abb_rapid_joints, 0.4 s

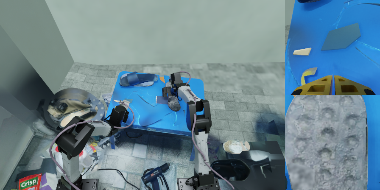R joints 8 139 110 -31 3 4, 580 -239 13, 50 2 -86, 6 -100 1, 94. L joints -33 114 52 27 -24 3, 439 101 39, 85 -8 -52, -25 -93 -27, 1. Camera -109 -41 974, 57 1 -82, -1 -100 -2
T_ROB_R: MoveAbsJ [7.9,139.5,110.3,-30.7,3.2,3.6], vmax, fine, tool0;
T_ROB_R: g_MoveTo 93.6;
T_ROB_L: MoveAbsJ [-33.5,114.4,52.0,27.1,-23.5,2.6], vmax, fine, tool0;
T_ROB_L: g_MoveTo 0.6;

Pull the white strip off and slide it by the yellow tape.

T_ROB_R: MoveAbsJ [8.3,137.3,113.3,-34.7,3.2,4.1], vmax, fine, tool0;
T_ROB_L: MoveAbsJ [-33.4,114.7,50.6,26.3,-23.9,2.2], vmax, fine, tool0;
T_ROB_L: g_MoveTo 16.0;
